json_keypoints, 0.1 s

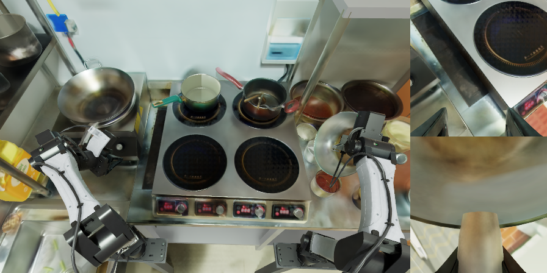R 260 -495 446, 25 -79 -56, 74 -22 64, 26. L 247 370 407, 57 -42 -71, -58 -81 1, 48. Camera -131 45 1083, 57 3 -82, 4 -100 -1
{"right": {"points": [230.8, -400.5, 513.8, 243.3, -490.0, 431.4, 277.5, -500.4, 461.1]}, "left": {"points": [179.1, 419.8, 492.3, 227.5, 342.3, 407.4, 267.0, 397.3, 406.8]}}

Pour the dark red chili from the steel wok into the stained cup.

{"right": {"points": [241.5, -393.3, 510.7, 266.4, -456.8, 411.5, 282.3, -463.3, 421.6]}, "left": {"points": [179.1, 419.8, 492.3, 227.8, 342.7, 407.5, 266.8, 396.9, 406.9]}}
